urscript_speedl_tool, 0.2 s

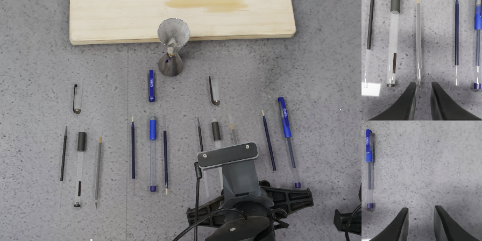R 304 630 103, 0 79 62, 100 0 0, 25. L 136 678 111, 18 88 43, 95 -27 14, 12. Camera 718, 5 95 30, 100 -6 0

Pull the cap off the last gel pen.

speedl(in_tool([0.070, -0.154, 0.089, 0.13, -0.29, -0.18]), a=5) # right
rq_move(188) # right
speedl(in_tool([0.050, -0.111, -0.078, -0.01, 0.10, 0.26]), a=5) # left
rq_move(220) # left
